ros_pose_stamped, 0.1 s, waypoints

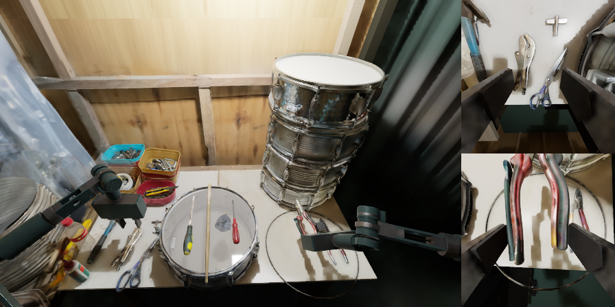R 473 -307 130, 49 5 -87, 10 -99 0, 71. L 534 382 135, 1 0 -100, 0 -100 0, 53. Base. Camera 106 0 834, 78 0 -63, -1 -100 0
right_pose: {position: {x: 0.4728, y: -0.3073, z: 0.1301}, orientation: {x: -0.965, y: -0.050, z: -0.256, w: 0.012}}
right_gripper: {position: 0.0713}
left_pose: {position: {x: 0.5341, y: 0.3822, z: 0.1349}, orientation: {x: 1.000, y: 0.001, z: 0.003, w: 0.001}}
left_gripper: {position: 0.0535}
base: {forward: 0.0000, left: 0.0000, turn_left: 0.000}

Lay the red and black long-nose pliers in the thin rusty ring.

right_pose: {position: {x: 0.4646, y: -0.3369, z: 0.0457}, orientation: {x: -0.965, y: -0.050, z: -0.256, w: 0.012}}
right_gripper: {position: 0.0302}
left_pose: {position: {x: 0.5227, y: 0.4143, z: 0.0782}, orientation: {x: 0.992, y: -0.126, z: -0.001, w: -0.001}}
left_gripper: {position: 0.0544}
